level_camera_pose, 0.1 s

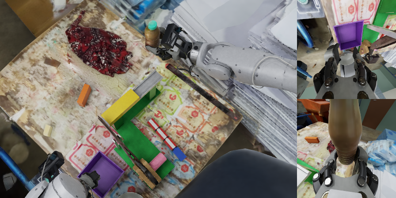R 8 853 500, -90 17 40, 38 -12 92, 52. L -167 875 45, 9 97 22, 70 -21 68, 38. Camera 998, 0 95 32, 100 0 0
R502713375410517540538488592052 L458719261509597522570479568038

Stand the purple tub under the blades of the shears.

R500722376411517543542493590011 L455724259508599515565483574037
